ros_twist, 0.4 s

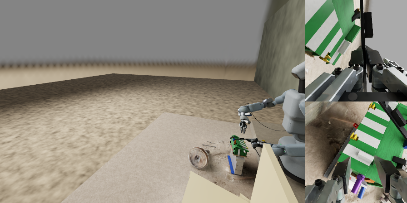R 397 -87 368, -4 65 -76, 68 58 46, 36. L 368 46 357, 79 -60 -14, 19 2 98, 5. Camera 602 1836 1219, 44 -86 -28, -89 -45 0

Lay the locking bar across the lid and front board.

right_twist: {linear: {x: 0.011, y: 0.119, z: 0.032}, angular: {x: -0.41, y: -0.27, z: 0.49}}
right_gripper: {position: 0.036}
left_twist: {linear: {x: 0.000, y: 0.000, z: 0.000}, angular: {x: 0.00, y: 0.00, z: 0.00}}
left_gripper: {position: 0.000}
